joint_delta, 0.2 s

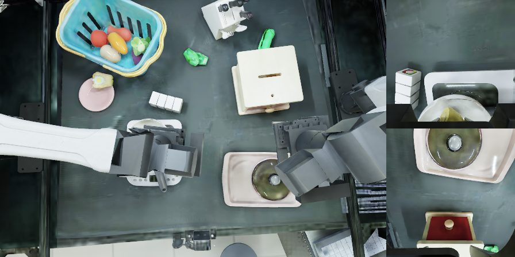R joints 24 90 79 -82 8 -66, -53 -217 165, 15 0 -99, -4 100 0, 62. L joints -11 113 87 -56 -15 -2, -49 103 75, 22 -19 -96, -95 18 -25, 35. Camera -114 4 721, 13 -1 -99, -11 -99 -1

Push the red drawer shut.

R500495503495499504499 L500500500500500500465
